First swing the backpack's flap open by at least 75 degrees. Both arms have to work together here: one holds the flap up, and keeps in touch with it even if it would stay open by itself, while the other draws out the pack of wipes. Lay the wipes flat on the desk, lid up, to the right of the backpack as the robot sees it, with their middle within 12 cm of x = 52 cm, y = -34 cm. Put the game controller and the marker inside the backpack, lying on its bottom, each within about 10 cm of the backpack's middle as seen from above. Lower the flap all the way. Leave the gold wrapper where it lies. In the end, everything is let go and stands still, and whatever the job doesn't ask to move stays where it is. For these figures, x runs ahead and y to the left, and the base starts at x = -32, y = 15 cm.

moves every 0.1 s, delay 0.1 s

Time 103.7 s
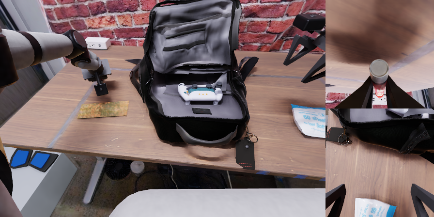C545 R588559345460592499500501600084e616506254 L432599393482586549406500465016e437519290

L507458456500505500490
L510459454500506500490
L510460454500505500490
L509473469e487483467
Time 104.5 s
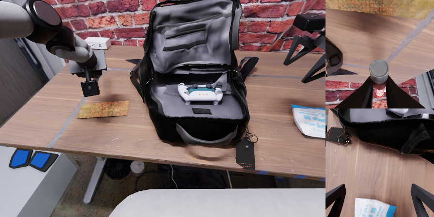C545 R588559345460592499500501600084e616506254 L441580369487586549403500476016e426502268

L508493488499501500490
L509494488499501499490
L508495488499502499490
L509496489
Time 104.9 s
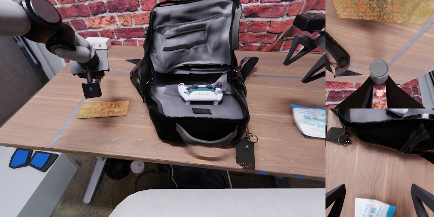C545 R588559345460592499500501600084e616506254 L445577365489586549402500478016e426500265

L510497489499501500490
L512497490
L511497490499501500490
L511496491
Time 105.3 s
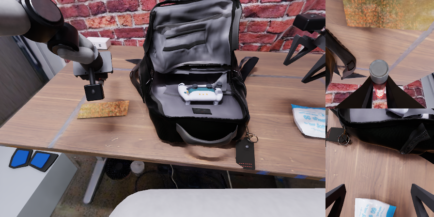C545 R588559345460592499500501600084e616506254 L449577362490587548402499480016e426499263

L511496490499501500490
L511496490499501499490
L511496490499501499490
L508498492
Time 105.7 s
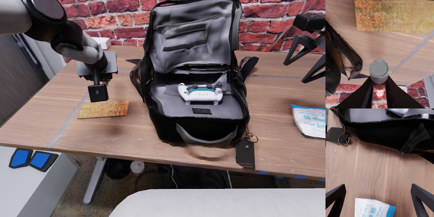C545 R588559345460592499500501600084e616506254 L454575358491588547402500482016e426498261

L508498492499501500490
L509498491
L512497490498501500490
L512496490
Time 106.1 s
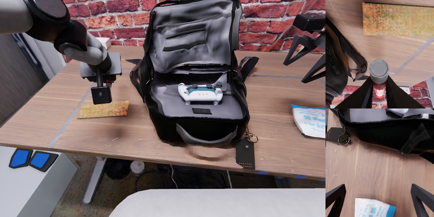C545 R588559345460592499500501600084e616506254 L457574355492588546401499484016e426497260

L512496491
L514497489499502499490
L511497490
L510497490499501500490
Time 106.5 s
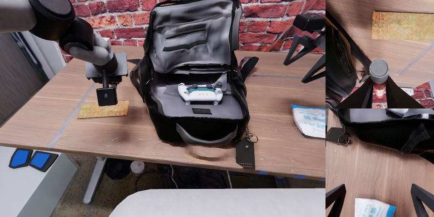C545 R588559345460592499500501600084e616506254 L463573352493589545401500486016e427496258

L508498492
L509498493
L511498491499501499490e497501498
L513497490e497501498
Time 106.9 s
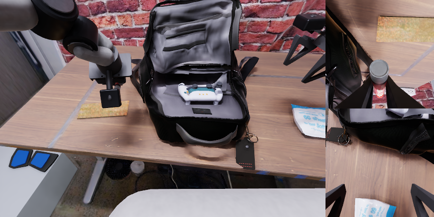C545 R588559345460592499500501600084e616506254 L466572349493589545401499487016e427496257

L511497491498500499490
L512499490498501500490
L513497491
L514496491499502500490
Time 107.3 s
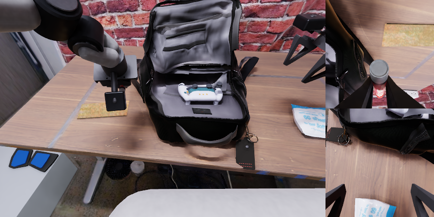C545 R588559345460592499500501600084e616506254 L470572345494590543401499488016e426496257

L514496491
L511498493
L513499495499501499490
L514500496
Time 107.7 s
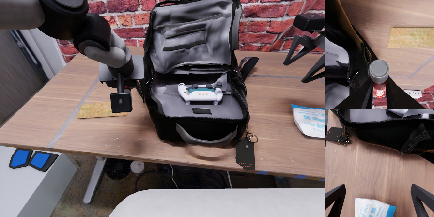C545 R588559345460592499500501600084e616506254 L475571343495590542401499490016e427495256

L517501495
L518501495498501500490
L518501495
L517501496
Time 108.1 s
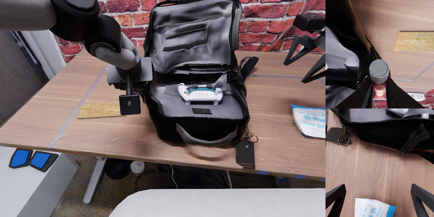C545 R588559345460592499500501600084e616506254 L480572341495591541400499490016e428495259

L518500495499501499490
L518500495
L512499497
L512501498499501500490e500504510
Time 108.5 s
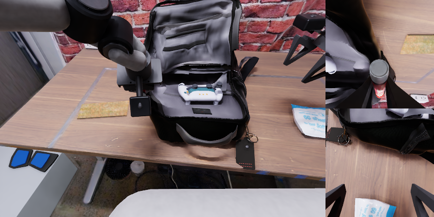C545 R588559345460592499500501600084e616506254 L486572340496592540400500491016e429495261

L514503500e501505513
L517507499498500499490
L517508498497500500490
L517506499
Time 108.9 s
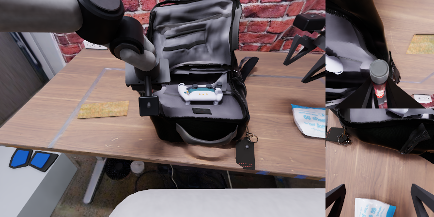C545 R588559345460592499500501600084e616506254 L491573340496592538400499491016e430496266

L516505500
L515505502498500499490
L513505502
L511506504
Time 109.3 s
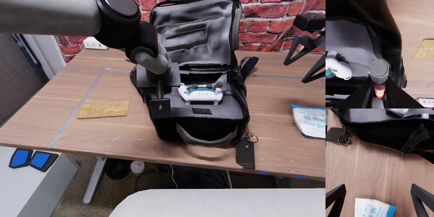C545 R588559345460592499500501600084e616506254 L497575341497593537400500492016e432497271

L509508506500500500490
L509509509501499500490
L509510509
L508510508501500500490
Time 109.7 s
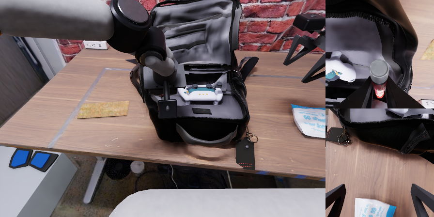C545 R588559345460592499500501600084e616506254 L500578343497593537400500492016e434498275

L508510509
L509510509
L507508506501500500490
L506507508
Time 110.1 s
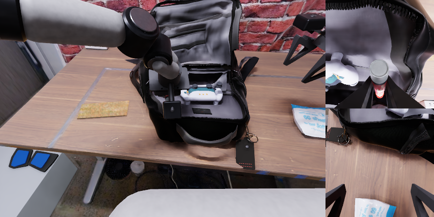C545 R588559345460592499500501600084e616506254 L503582347496592539400499492016e436501280

L505507511502500500490e501510510
L504509512503500499490e501511510
L504509511503499499490
L504508512502499500490
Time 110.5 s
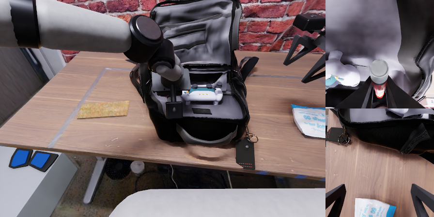C545 R588559345460592499500501600084e616506254 L504585351496591542400499492016e437504283

L505509512502500500490
L505508512502500499490
L505508510502500499490
L504508510502500499490
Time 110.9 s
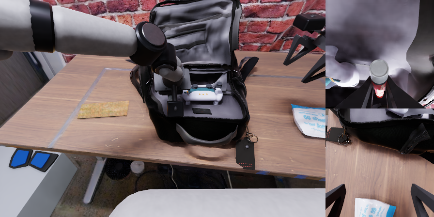C545 R588559345460592499500501600084e616506254 L505588357494589546400498491016e439507287

L504507508502501499490
L503507507502501499490
L503507507
L503506506502500499490
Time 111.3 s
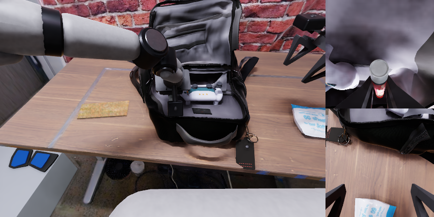C545 R588559345460592499500501600084e616506254 L505590360495587549400499492016e440509289

L503505505
L504505504
L504504505501500499490
L503504504
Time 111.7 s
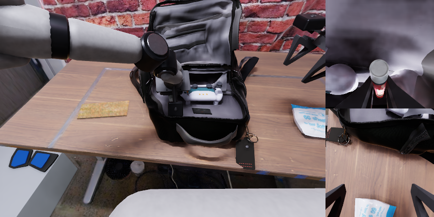C545 R588559345460592499500501600084e616506254 L505591363494586550400498491016e441510290

L504503504
L503504504501500499490
L503504503e498507503
L503505502501501499490
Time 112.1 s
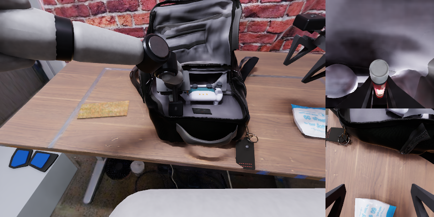C545 R588559345460592499500501600084e616506254 L506592364494586551400498491016e441511291

L502506501
L501504501501500499490
L501504501
L502505502
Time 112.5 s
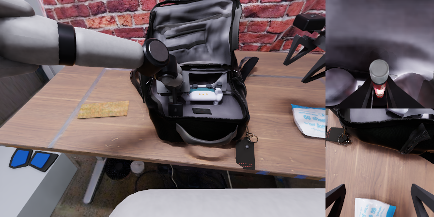C545 R588559345460592499500501600084e616506254 L506594365494585553400499491016e441513292

L503506501501500499490
L503505501
L503503499
L503501500
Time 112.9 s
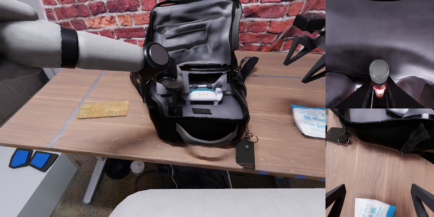C545 R588559345460592499500501600084e616506254 L506595366494584554400499491016e441514292

L502501500
L503501500
L502501500
hold
hold
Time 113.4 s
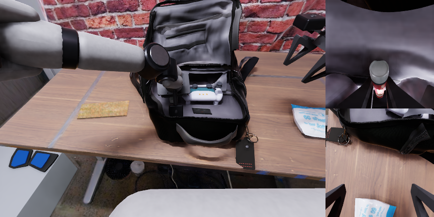C545 R588559345460592499500501600084e616506254 L506596366495584554400499491016e441514292

hold
L500499499500500500517
L500499499500500500517
L501499500500500500513
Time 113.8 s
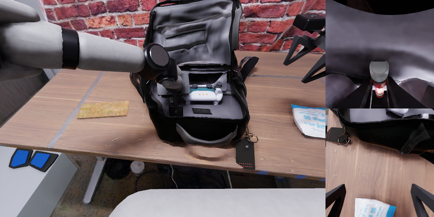C545 R588559345460592499500501600084e616506254 L506596366495584554400500491024e441514292

hold
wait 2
L498488498
L496476497
L493465496499499500500
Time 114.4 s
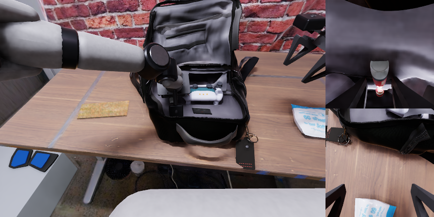C545 R588559345460592499500501600084e616506254 L506595365495584553400500491031e441513292

L492459498499498499500
L491462498495494496500
L491465498492491493500
L491466499491489492500
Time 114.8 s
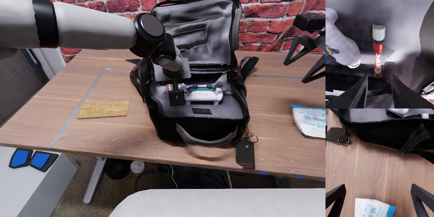C545 R588559345460592499500501600084e616506254 L506579363499588547401507485031e438507287

L489466501490488492500e492496493
L490466501489488491500e492497495
L491469499488488490500
L490473498488488491500
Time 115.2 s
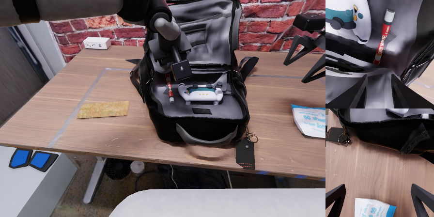C545 R588559345460592499500501600084e616506254 L504566363506594533407518467031e436505285

L492469499489488491500
L493469501489488491500
L493471502489488491500
L494474505489488491500
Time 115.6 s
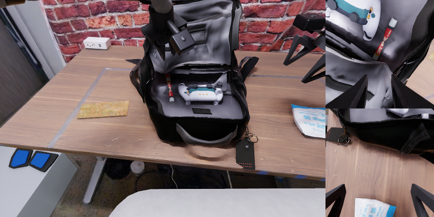C545 R588559345460592499500501600084e616506254 L503556363515597521415523452031e436504284

L496477505489489491500
L497479505489489491500
L499481503489490491500
L498480504489489490500
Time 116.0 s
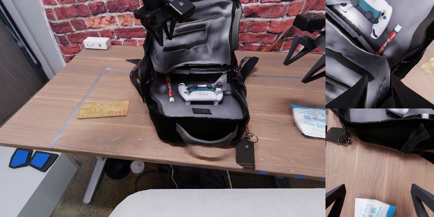C545 R588559345460592499500501600084e616506254 L501547365525596510428525435031e436503285

L499478504489489490500
L498478504488489490500
L499478503488490490500
L499478504488490490500
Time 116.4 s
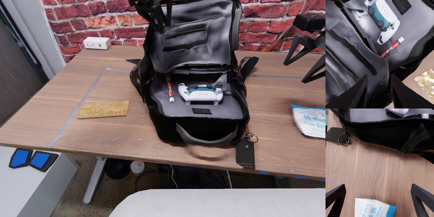C545 R588559345460592499500501600084e616506254 L501537368541591499446523419031e438503287

L499479504489489490500
L500478503489489490500
L499477503488490490500e508492501
L500478507489490489500e512492504
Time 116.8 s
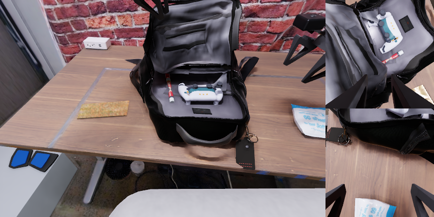C545 R588559345460592499500501600084e616506254 L500530370553585494461517409031e440503288

L501479511489490490500
L503487511491493492512
L505492511494495494512
L504497511494496495507
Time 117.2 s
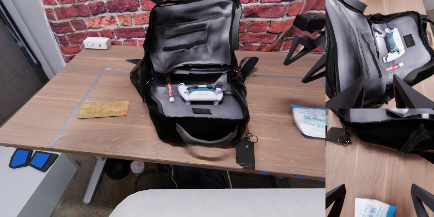C545 R588559345460592499500501600084e616506254 L500524376565575492477509403042e445502292

L503497512494496495500
L502497509495497496500
L502497508496498497510
L502497509496498497510
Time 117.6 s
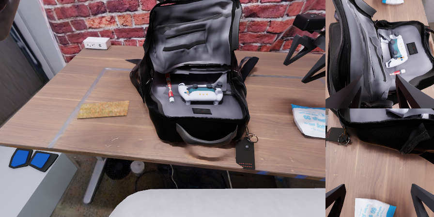C545 R588559345460592499500501600084e616506254 L501523380570571491483504401047e450503296

L502497509496498497505
L503498508496498497500
L503498507496498497500
L503498505497498497500
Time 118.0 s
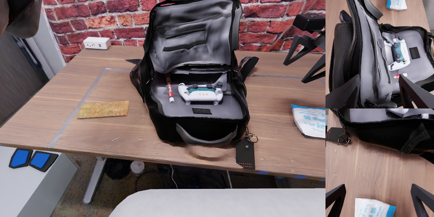C545 R588559345460592499500501600084e616506254 L501523385573567491488500401052e455504298

L502497504497499498500
L502496504498499498500
R500498500 L501496504498499498508
R500499501 L500495504498499498508
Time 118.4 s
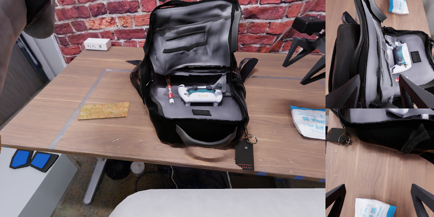C546 R589562343460591499500501600084e618508252 L503526386575565492491498400055e459506299

L500497504497500498505
L501497503497500498500
R499498499e500492500 L501494503498500498500e502495503
Re500497500 L501494502499500498500e501499502
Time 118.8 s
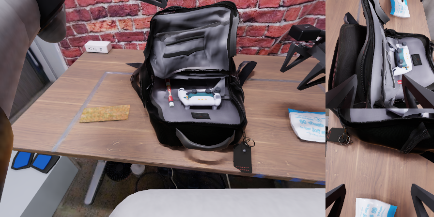C544 R588562348459591499502502600084e615505257 L502527394577563490491495401059e458505308

L501497502498500498500
L501499503497500499500
Re501493501 L501497503498499498500e502497504
L501495502
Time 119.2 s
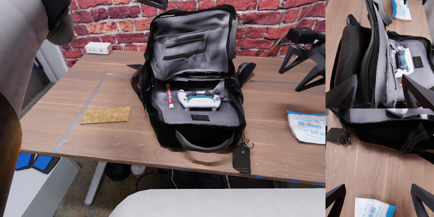C545 R586567344460591499501501600084e614508253 L500531391578562492494494400059e457510303

L500498503497500498500
R501499502 L500499502497500499500
L499498500
L500495499
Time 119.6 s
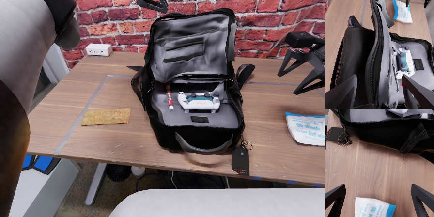C545 R588566346460592499501501600084e616506256 L502531395579560492496492400059e459509307

L500496498
L500496498
L501497498
L500497499
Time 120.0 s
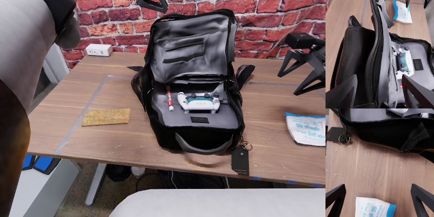C545 R588567346460592499501501600084e616506256 L502531395579560492496492400059e459509307

L500497500
L500498500
hold
hold
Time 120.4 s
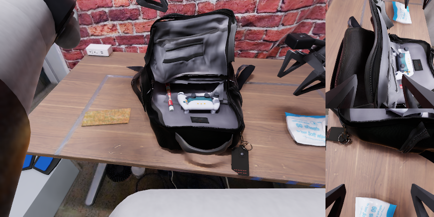C545 R588567346460592499501501600084e616506256 L502530394579560491495492400059e459509307

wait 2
L504504499
L507508499
L509511500
L506511502501498499500
L502507502
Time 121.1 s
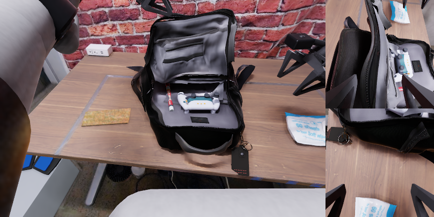C545 R588567346460592499501501600084e616506256 L507534393580560489493492401059e458511307

L502507501501498500491
L505508501501498500491
L508510500501499499494
L507511501
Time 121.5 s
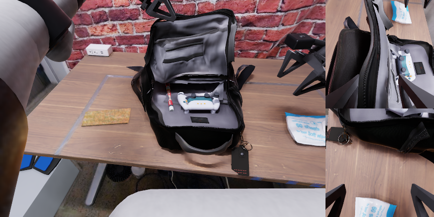C545 R588567346460592499501501600084e616506256 L510537393580559490493492401050e455513307

L504510501
L505507497503499501491
L506504493505499501491
L505502491506498501491
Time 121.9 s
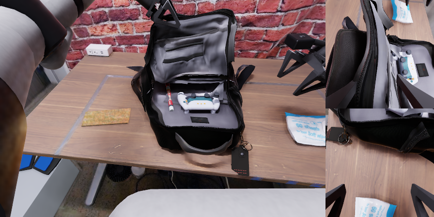C545 R588567346460592499501501600084e616506256 L513541391580560491493495400043e452515306

L499502496504498501500
L497500495504498501492
L499499492505498501494
L500498488506498501500
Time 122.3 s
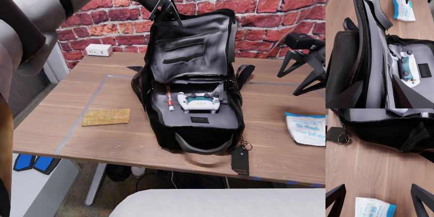C545 R588567346460592499501501600084e616506256 L515541386579561496493502400030e445515302

L499498489506498502500
L498499489506498502500
L499498489506498502500
L499496494504499501500
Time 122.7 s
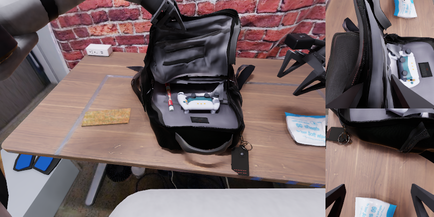C545 R588567346460592499501501600084e616506256 L516542381577563501494509401030e439514298

L499497495504498501500
L501498492505498501500
L501499488506499501500
L500498489507498501500
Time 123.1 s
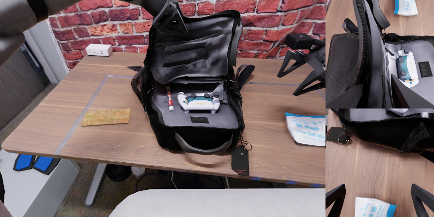C545 R588567346460592499501501600084e616506256 L517542377576564504494514401030e435512295

L500498489506498502500
L501497488506499502500
L501496490506498501500
L500499491505498501500
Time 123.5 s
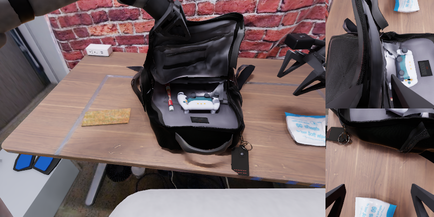C545 R588567346460592499501501600084e616506256 L518542371574566511494522403030e431510290

L500501490505498501500
L501501489506498502500
L501501488505498502500
L501500490505498502500
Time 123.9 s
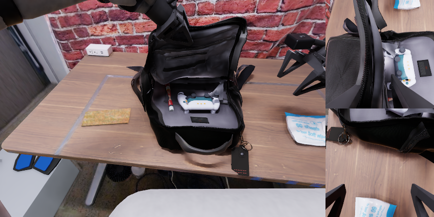C545 R588567346460592499501501600084e616506256 L519544366573567515495528404030e429509287

L500501490505498502500
L501501491505498501500
L500501491505498501506
L500503491505498502506
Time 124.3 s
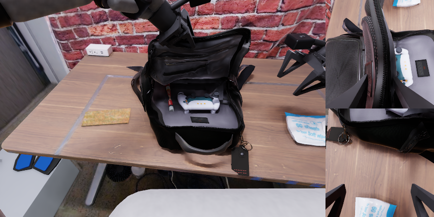C545 R588567346460592499501501600084e616506256 L521545361571567520495533406032e427507283

L501504491505498503500
L501503491505497502500
L501503491505497502500
L501504491505498502500
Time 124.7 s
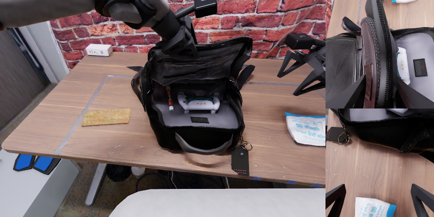C545 R588567346460592499501501600084e616506256 L522548356568569525496537407035e426506281

L501503492505498502500
L500504492505498502507
L500505493505498502507
L500506493504498502500
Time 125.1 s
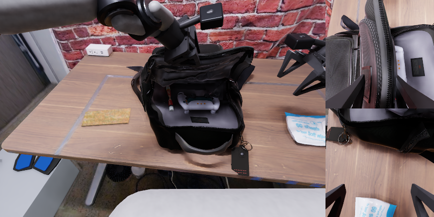C545 R588567346460592499501501600084e616506256 L523552351566569529495542409042e425505279

L500506493504497502500
L500506492505497502500
L501507492505498502500
L501506493504498501500
